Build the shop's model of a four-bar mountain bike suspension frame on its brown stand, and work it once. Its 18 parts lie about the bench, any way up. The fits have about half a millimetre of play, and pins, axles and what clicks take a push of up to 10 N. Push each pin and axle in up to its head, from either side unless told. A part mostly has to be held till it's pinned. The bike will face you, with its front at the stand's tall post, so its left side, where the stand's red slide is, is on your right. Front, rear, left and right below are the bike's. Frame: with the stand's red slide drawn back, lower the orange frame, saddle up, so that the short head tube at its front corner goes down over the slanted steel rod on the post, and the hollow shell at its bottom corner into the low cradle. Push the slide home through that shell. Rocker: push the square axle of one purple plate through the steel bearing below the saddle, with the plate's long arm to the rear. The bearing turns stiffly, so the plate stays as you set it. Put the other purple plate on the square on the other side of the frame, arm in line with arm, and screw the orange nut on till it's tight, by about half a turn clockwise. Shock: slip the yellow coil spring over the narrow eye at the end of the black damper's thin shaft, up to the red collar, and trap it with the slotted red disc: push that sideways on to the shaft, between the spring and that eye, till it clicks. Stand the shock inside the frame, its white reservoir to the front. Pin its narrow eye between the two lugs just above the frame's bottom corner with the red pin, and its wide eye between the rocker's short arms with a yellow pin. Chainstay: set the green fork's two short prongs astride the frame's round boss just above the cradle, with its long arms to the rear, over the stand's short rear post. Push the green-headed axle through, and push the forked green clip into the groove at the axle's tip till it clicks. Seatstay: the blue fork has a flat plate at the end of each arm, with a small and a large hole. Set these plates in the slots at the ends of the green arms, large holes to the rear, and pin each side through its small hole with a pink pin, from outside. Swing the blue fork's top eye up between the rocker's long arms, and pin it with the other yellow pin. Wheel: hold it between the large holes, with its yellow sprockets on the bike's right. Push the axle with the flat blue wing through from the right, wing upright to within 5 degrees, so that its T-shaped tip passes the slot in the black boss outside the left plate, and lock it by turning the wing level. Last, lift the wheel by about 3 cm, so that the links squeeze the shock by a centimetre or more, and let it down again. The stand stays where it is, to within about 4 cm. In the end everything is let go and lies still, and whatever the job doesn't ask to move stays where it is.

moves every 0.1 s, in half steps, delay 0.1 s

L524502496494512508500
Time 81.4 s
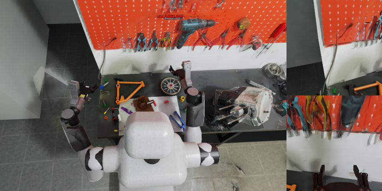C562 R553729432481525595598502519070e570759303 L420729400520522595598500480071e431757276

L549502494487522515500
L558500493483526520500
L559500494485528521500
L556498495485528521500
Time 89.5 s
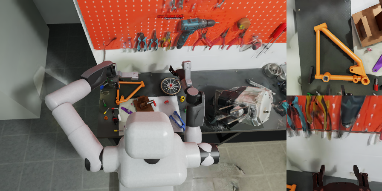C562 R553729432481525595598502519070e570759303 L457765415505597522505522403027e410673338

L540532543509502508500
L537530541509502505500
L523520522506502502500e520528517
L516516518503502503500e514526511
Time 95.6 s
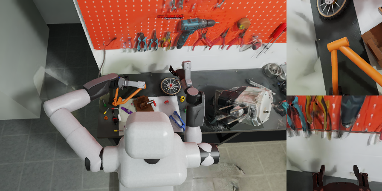C562 R553729432481525595598502519070e570759303 L476759419528577557489561422014e400683331

L530440460525518476490
L530442460526518478490
L529444459526518478490
L530448457525518476490
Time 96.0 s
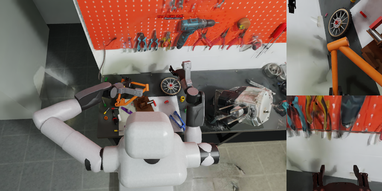C562 R553729432481525595598502519070e570759303 L483747410548559565491577437014e391685320

L526450459525516476490
L526452459525516479490
L526452459525518479490
L527452458525518479490e485522464
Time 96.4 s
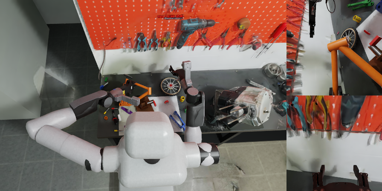C562 R553729432481525595598502519070e570759303 L488738403563540567496587451014e386688312

L524456458525516479490e489524470
L526456459525516476490
L526458459525518479490
L524462458525518479490
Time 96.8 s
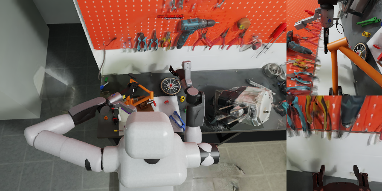C562 R553729432481525595598502519070e570759303 L495727393578513562507596472014e384692307

L523464459525516479490
L522472461525516479490
L522476464524516481490
L514490480512510489490
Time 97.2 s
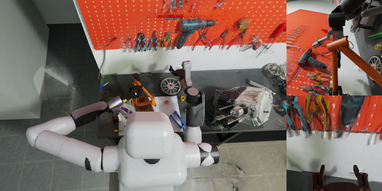C562 R553729432481525595598502519070e570759303 L499721385584491553518598487014e385694308

L512492482512508489490
L513486477517510486490
L513494477513510487490
L507496488509506492490e505518507
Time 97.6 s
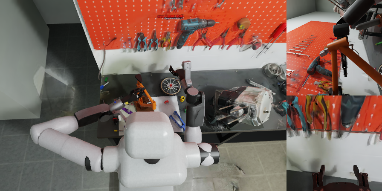C562 R553729432481525595598502519070e570759303 L502719380586477545527596497014e387698311

L506498489508506494490
L505494491509506492490
L506496489510506490490
L507496488510506490490
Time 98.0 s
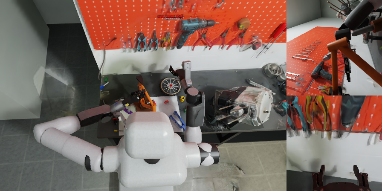C562 R553729432481525595598502519070e570759303 L503718377587469539532595502014e388701313

L509498489509506492490
L506498492508504494490
L503498497
hold
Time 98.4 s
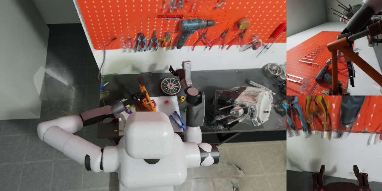C562 R553729432481525595598502519070e570759303 L504719375587464535536593505014e390703315

L500496503
L500496503
L502496501
L502496501
L502496501
L499494502
L499494502
L500496503
L500496503
L499496502
L500494500
L500494500
L502496501
L502496501
L499496502
L499496502
L500496503
L502496501
L500494500
L500494500
L502496501
L502496501
L499496502
L501498498499502502490
L503500497496502502490
L503500497
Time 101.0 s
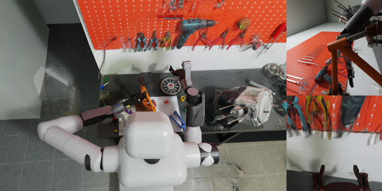C562 R553729432481525595598502519070e570759303 L505720375587466535535593503014e390703315

L501500498
L501502498
L501502498
L503508497
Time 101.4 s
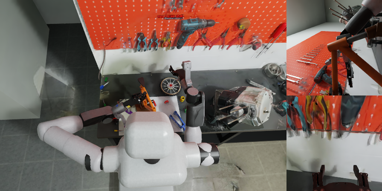C562 R553729432481525595598502519070e570759303 L504720374587465535536593503014e390703315

L504512493
L504512495
L506514492
L508518491
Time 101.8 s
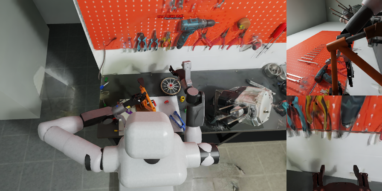C562 R553729432481525595598502519070e570759303 L504720374586464536537593504014e390704315

L507522488
L500500500500500500490
L500500500
hold
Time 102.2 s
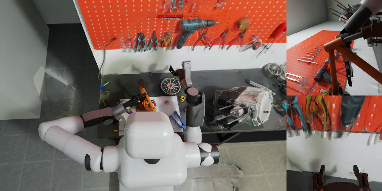C562 R553729432481525595598502519070e570759303 L504722374586464536537593504015e390704315

hold
L500498500
L502494501
L502494501
L500496500
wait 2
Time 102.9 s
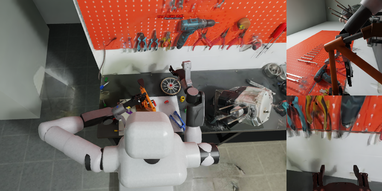C562 R553729432481525595598502519070e570759303 L504721374586464536537593504015e390704316

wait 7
L504498498509502502490
L505496497518504507490
L505508497512502505490
L504520495
L505524494
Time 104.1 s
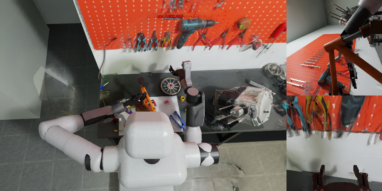C562 R553729432481525595598502519070e570759303 L504720374587462532536592512015e390704316

L505524491
L500500500500500500490
L500500500
hold
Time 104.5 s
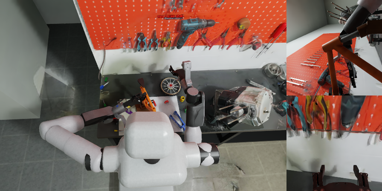C562 R553729432481525595598502519070e570759303 L504720374587462532536592512016e391704316

hold
hold
L500500500
L499496502
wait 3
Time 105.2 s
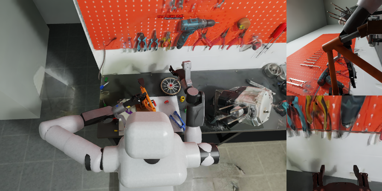C562 R553729432481525595598502519070e570759303 L504720374587462532536593511016e391704317

hold
L503500503505502504490
L506502505506508508490
L506508502505506507490
L503512500
L501516496
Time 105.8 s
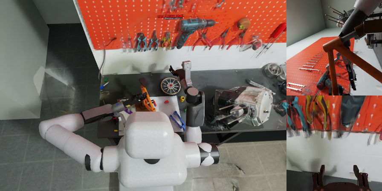C562 R553729432481525595598502519070e570759303 L505721374589464528533593513015e391703317

L501518496
L501518498
L503520497
L501520498
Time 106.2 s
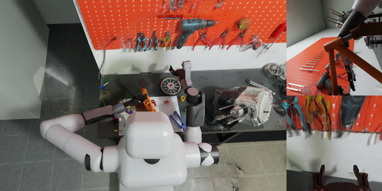C562 R553729432481525595598502519070e570759303 L506722373589463528534593514015e391704318

L501520498
L503522497
L500500500500500500490
hold
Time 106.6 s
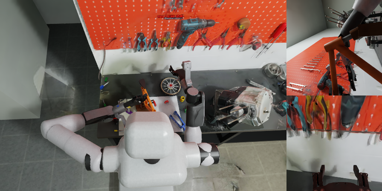C562 R553729432481525595598502519070e570759303 L506722373588462528535593514015e392705318

hold
L500504500
L500504500
L499500502
L499496502
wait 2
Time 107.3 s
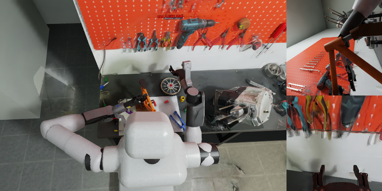C562 R553729432481525595598502519070e570759303 L506722373589463527534593514015e391704318

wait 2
L497502503494496501490
L496504505486494504490
L496508502490496502490
L498506499
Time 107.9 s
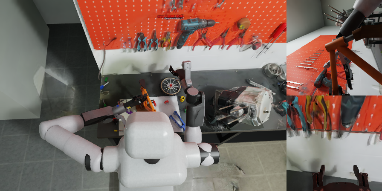C562 R553729432481525595598502519070e570759303 L505723373589466531533594509014e391704316

L498510499
L501514498
L501514498
L501512498
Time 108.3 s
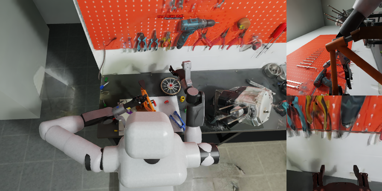C562 R553729432481525595598502519070e570759303 L505724372589466532533594509014e391704316

L500510500
L500510500
L501510498
L501512498
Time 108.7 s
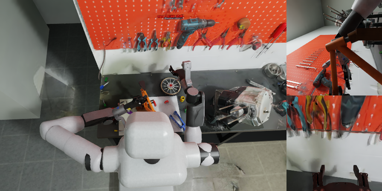C562 R553729432481525595598502519070e570759303 L506725372588466532533594509014e391705317

L500512497
L500512497
L501512498
L501512498
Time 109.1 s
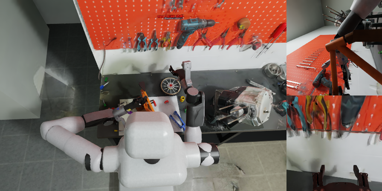C562 R553729432481525595598502519070e570759303 L506727371588466532533594509014e391706317

L501510498
L500508500
L500506500
L500506500
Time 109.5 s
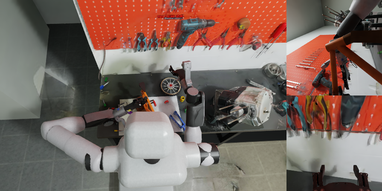C562 R553729432481525595598502519070e570759303 L506727371588465532534594509014e391706317

L500506500
L500506500
L502506501
L502506501
L500506500
L500506500
R486512476497490500500 L500506500499500502514
R473524451496482502500 L500506500499500502511
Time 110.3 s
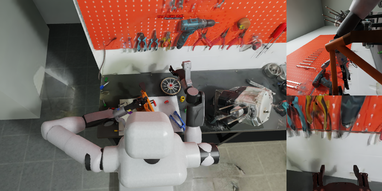C562 R552729431480526595598503520070e571759302 L506728371588465532534594509015e392706317

R474532440494480501500 L500502500500500500508
R487522463496488499500
R486526467496490499460 L481508492
R472534456496484502460 L460516482
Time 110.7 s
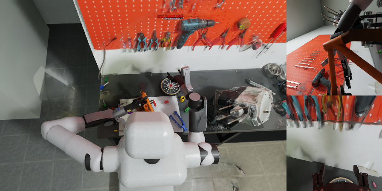C562 R547734421468528590594504532058e576759293 L505728370588465531533594510023e391706316

R468544448494480501460 L450522482
R483532468496488499462 L469514490
R483532470496490502474 L490506497
R469538459496484505491
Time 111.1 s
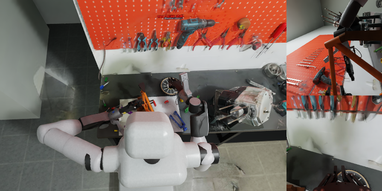C562 R542741414459530586591506541005e579759286 L498731368588466532533594510023e389705313

R467548452493482502500
R481532469494490501500
R480532468497490503500
R469538459498484506500
